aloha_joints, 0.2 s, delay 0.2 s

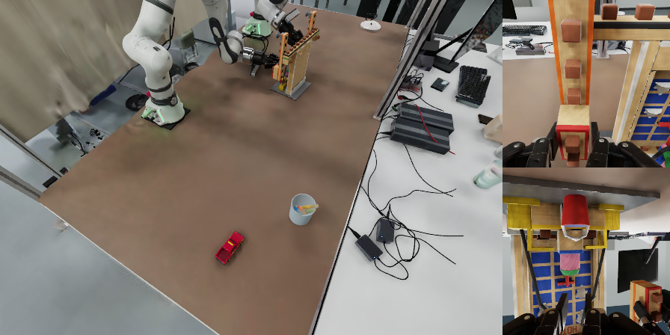R joints 78 40 -3 -117 -111 104 -21, 388 30 125, 98 19 -6, -19 98 -1, 24. L joints -33 7 -16 -143 119 137 -149, 455 166 174, 87 -12 -48, -12 -99 2, 37. Camera 850 -1135 850, -29 50 -82, 87 49 -1
[-0.573, 0.126, -0.286, -2.492, 2.078, 2.393, -2.601, 0.42, 1.361, 0.700, -0.058, -2.038, -1.943, 1.820, -0.364, 0.27]

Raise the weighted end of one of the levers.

[-0.573, 0.138, -0.304, -2.496, 2.045, 2.336, -2.530, 0.42, 1.361, 0.700, -0.059, -2.038, -1.943, 1.820, -0.364, 0.27]
